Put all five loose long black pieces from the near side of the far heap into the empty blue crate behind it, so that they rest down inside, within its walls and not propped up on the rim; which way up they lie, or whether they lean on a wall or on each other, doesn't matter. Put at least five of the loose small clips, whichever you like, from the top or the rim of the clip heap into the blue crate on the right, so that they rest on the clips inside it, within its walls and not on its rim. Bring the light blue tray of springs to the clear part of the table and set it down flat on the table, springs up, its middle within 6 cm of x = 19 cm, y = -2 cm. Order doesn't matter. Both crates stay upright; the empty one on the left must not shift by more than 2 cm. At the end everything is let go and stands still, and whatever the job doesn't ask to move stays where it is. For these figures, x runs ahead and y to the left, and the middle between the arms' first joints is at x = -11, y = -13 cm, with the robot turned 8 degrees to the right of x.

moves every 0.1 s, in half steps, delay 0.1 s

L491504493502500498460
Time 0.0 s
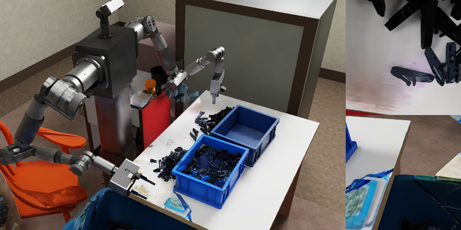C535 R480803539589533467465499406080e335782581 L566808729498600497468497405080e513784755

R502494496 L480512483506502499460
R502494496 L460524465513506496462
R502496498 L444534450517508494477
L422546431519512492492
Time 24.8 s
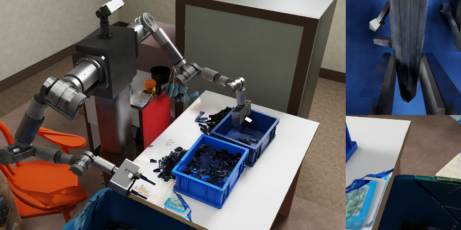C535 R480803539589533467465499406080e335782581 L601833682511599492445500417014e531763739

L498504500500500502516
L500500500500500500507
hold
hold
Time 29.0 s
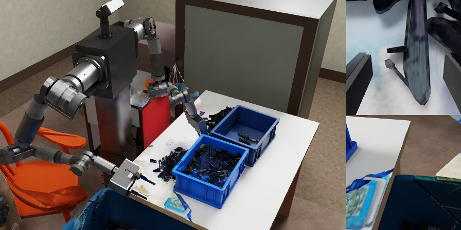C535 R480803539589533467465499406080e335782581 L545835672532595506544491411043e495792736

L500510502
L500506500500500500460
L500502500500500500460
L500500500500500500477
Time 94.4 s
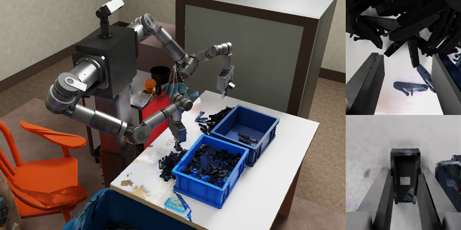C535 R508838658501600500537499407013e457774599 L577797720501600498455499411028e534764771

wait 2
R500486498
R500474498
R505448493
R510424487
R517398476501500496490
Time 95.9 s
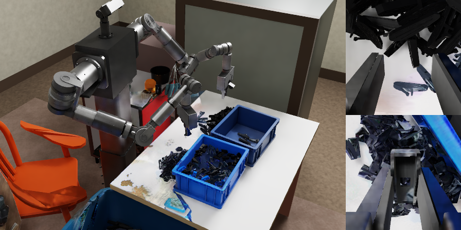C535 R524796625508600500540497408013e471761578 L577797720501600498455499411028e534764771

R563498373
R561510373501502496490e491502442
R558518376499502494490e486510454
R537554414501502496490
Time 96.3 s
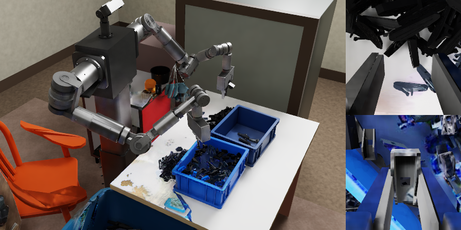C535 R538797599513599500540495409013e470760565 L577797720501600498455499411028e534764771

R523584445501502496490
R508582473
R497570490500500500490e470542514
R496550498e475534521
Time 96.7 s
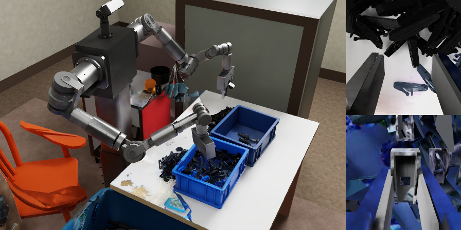C535 R542813590515599499539493408013e465766561 L577797720501600498455499411028e534764771

R493536505
R496518501502500500516
R498506500502500500516
R500500500500500500506
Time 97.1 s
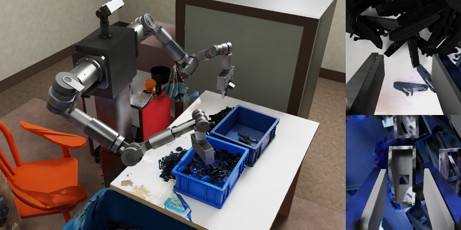C535 R541817591515599500539494408028e462769563 L577797720501600498455499411028e534764771

hold
hold
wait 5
R498488498
R496476498
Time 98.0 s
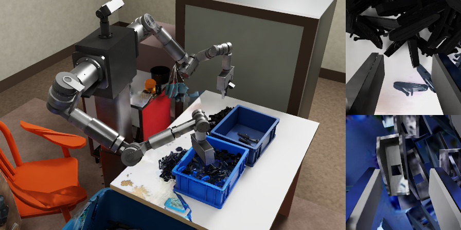C535 R540817591514599500539495408028e462769563 L577797720501600498455499411028e534764771

R485454488499510496500
R473434478499520492500
R453424460500530486500e473524488
R436418445498540484500e465532487
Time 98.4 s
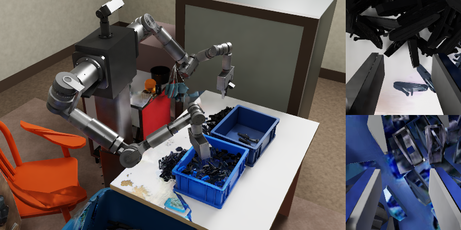C535 R534803587520598497526492404028e460771560 L577797720501600498455499411028e534764771

R419438441498544484540
R408456432496542481540
R401478425496536483532
R397492420498534488512
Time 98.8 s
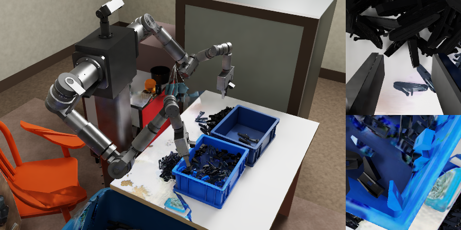C535 R515792574530595487493489401077e449779555 L577797720501600498455499411028e534764771

R395504420498536488500
R397512420498536486500
R414546434498532488500
R432572449498532488500
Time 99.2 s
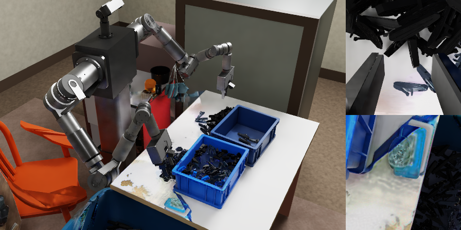C535 R496795558536591478466491406080e428788548 L577797720501600498455499411028e534764771

R468594482495518475500
R499610506489502462500
R502600514488498456500
R502582514488500452500
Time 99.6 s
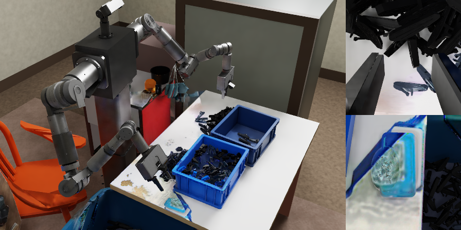C535 R497813556560574469456498410080e397797549 L577797720501600498455499411028e534764771

R496562512493500477500
R491550511
R506516503
R502504500
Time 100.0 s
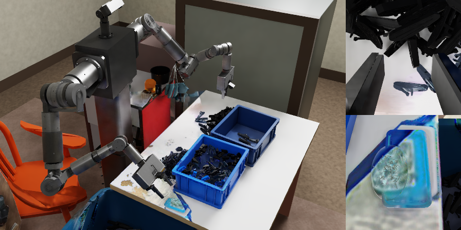C535 R497823558567567467456499410080e379797550 L577797720501600498455499411028e534764771

hold
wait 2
R500510500
R498522498
R497542496
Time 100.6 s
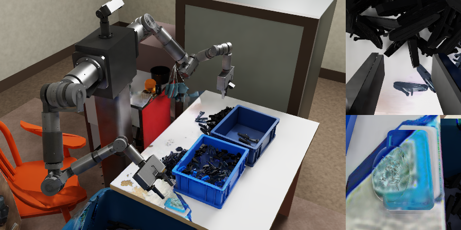C535 R498824558568566467456500410080e378797550 L577797720501600498455499411028e534764771

R497554494
R499548496
R502536496e490504517
R506526499e494504517
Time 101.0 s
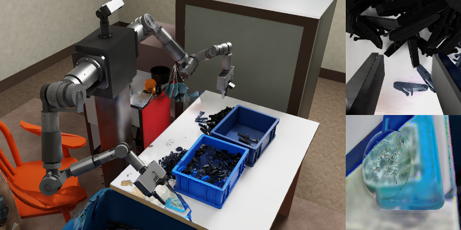C535 R498833557567566467457499410080e376797550 L577797720501600498455499411028e534764771

R504524501
R504516501
R502508498
hold
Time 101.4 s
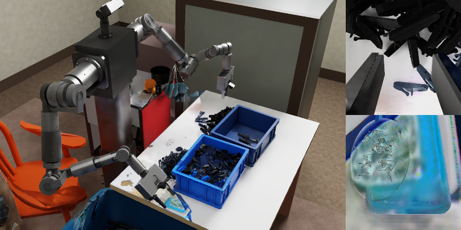C535 R499837556567566466456499410080e375797552 L577797720501600498455499411028e534764771

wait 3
R500502500
R500504500
R500504500
R500504500
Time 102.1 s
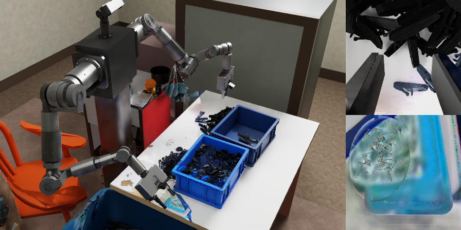C535 R499837556567566466456499410080e375797552 L577797720501600498455499411028e534764771

hold
R500502500
R500504502
R500504502
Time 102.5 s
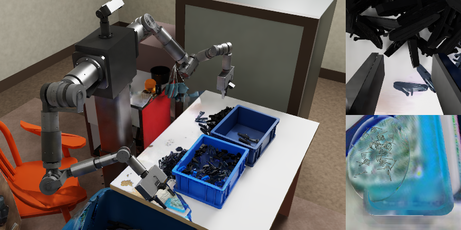C535 R499838556567566466456499410080e375797552 L577797720501600498455499411028e534764771

R500504500
hold
R500500500
hold
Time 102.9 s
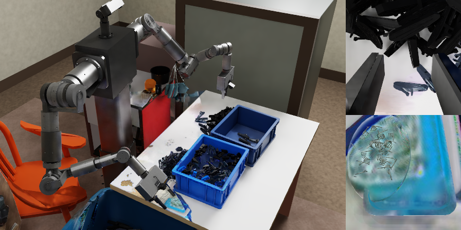C535 R500838556567566466456499410080e375797552 L577797720501600498455499411028e534764771

hold
hold
R500500500500500500460
R500500500500500500460
R500500500500500500478
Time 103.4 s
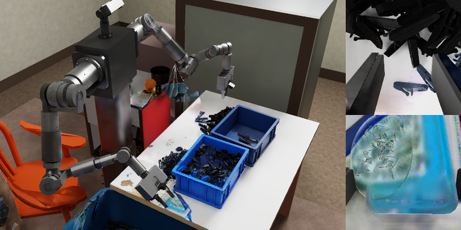C535 R500838556567566467456499410054e375797552 L577797720501600498455499411028e534764771

R500500500500500500485
R500500500500500500485
R500500500500500500485
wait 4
R496488501
R490474503
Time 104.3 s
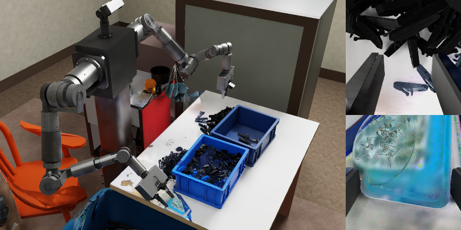C535 R499838556567566466456499410054e374796550 L577797720501600498455499411028e534764771

R474466499500486500490
R462462497500470500490
R426466476498444500490
R399466467496422499490e375322296
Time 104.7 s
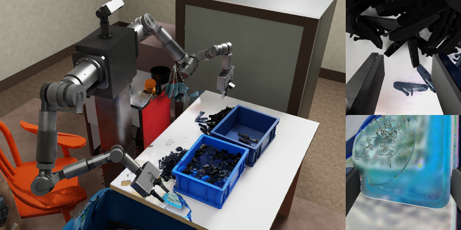C535 R491829560575566488482503402054e366784535 L577797720501600498455499411028e534764771

R400480459492418503490e414292307
R421488474494416503490
R439484516494430501490
R452474560496438499490e514440453
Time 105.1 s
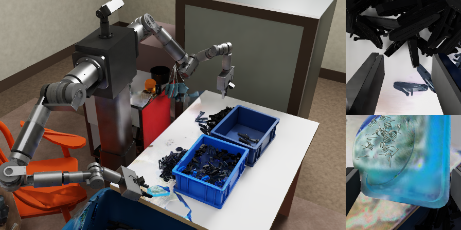C535 R473826561568567531542500409054e355757505 L577797720501600498455499411028e534764771

R477480602498456500490
R504484628500472498490
R516486643502472496490
R524486646502474498490
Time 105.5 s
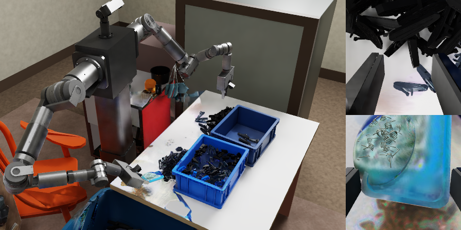C535 R470824585556568548565500424054e364761505 L577797720501600498455499411028e534764771

R529490647502474498490e590608566
R533490651502470496490e597606579
R535494654504470499490
R537498648504468499490
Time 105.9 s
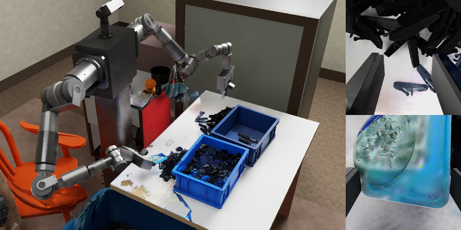C535 R476823615545568558579500439054e384780519 L577797720501600498455499411028e534764771

R548502643504480497490
R550508642502494498490e586566618
R552512642e576560631
R556514642
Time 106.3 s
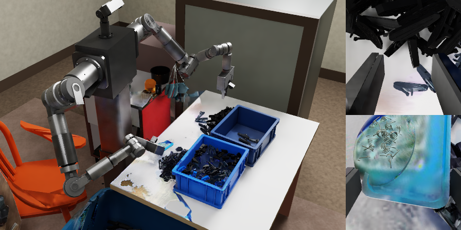C535 R488826642541567562584498446054e404793538 L577797720501600498455499411028e534764771

R554518630
R551518620
R535522585
R523528557e506512565
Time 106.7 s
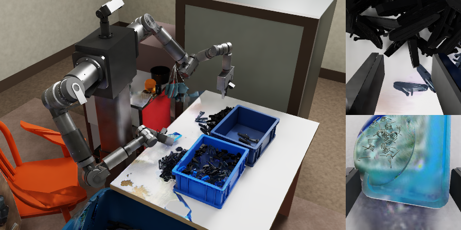C535 R497832666540566563584500446054e415798558 L577797720501600498455499411028e534764771

R510528530e488512547
R500524516
R499516506
R500510502
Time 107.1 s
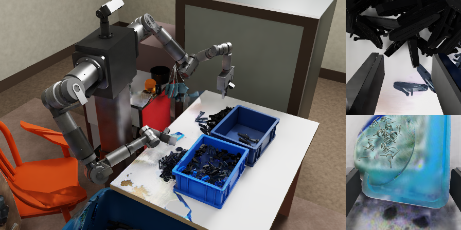C535 R500837669541567563584499446054e415799565 L577797720501600498455499411028e534764771

R500504500500500500528
R500502500500500500528e493502507
R500500500500500500513e493502507
hold
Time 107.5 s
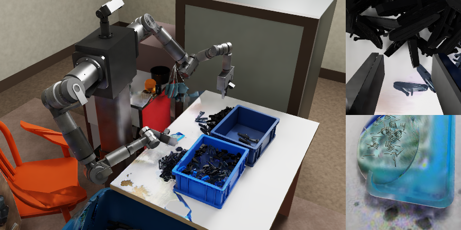C535 R499838669540566563585499447080e414800566 L577797720501600498455499411028e534764771

hold
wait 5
R500490500
R500478500
R499462494
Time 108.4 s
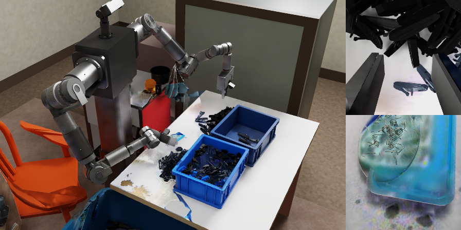C535 R499837669540567563585500447080e414800566 L577797720501600498455499411028e534764771

R495446491
R492436485
R491430479
R494450481
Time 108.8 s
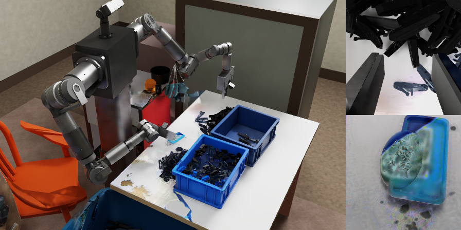C535 R496824667539567563585500447080e416799565 L577797720501600498455499411028e534764771

R499468490
R499486496e498502504
R502496498e493502505
hold
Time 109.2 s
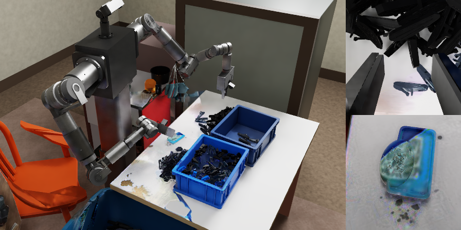C535 R497820665540567563585499447080e416799564 L577797720501600498455499411028e534764771

hold
hold
hold
hold
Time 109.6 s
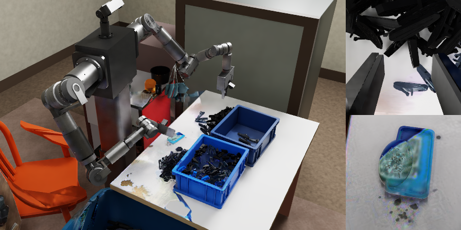C535 R497820665540567563585499447080e416799564 L577797720501600498455499411028e534764771

hold
hold
hold
hold
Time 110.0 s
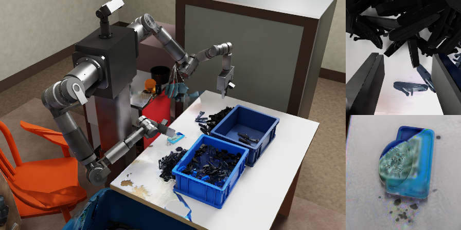C535 R497819665540567563585499447080e416799564 L577797720501600498455499411028e534764771

hold
hold
hold
hold
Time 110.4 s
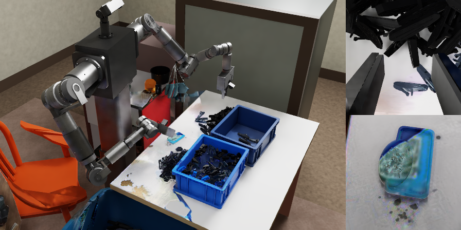C535 R497819665540567563585499447080e416799564 L577797720501600498455499411028e534764771

done
